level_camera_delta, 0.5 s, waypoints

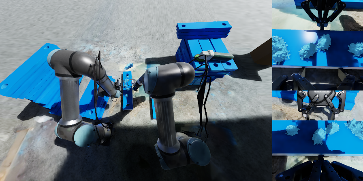R -80 917 435, -49 87 -3, -6 0 100, 0. L -214 929 429, 49 87 3, 6 0 -100, 88. Camera 940, -5 91 41, 100 5 0

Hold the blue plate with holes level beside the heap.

R496496500500498502501 L503494502500500498500
